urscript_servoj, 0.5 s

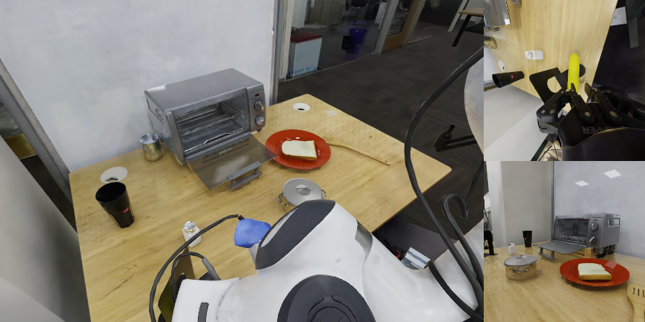R joints 28 5 12 -136 -48 148 8, 442 321 123, 42 -13 -90, -85 29 -44, 30. Camera 324 431 615, 39 -65 -65, -86 -51 0
servoj([0.4924, 0.0946, 0.2171, -2.3815, -0.8463, 2.5796, 0.1369])
rq_move(168)

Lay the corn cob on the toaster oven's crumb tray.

servoj([0.4891, 0.1593, 0.1967, -2.3584, -0.9064, 2.5881, 0.1975])
rq_move(167)
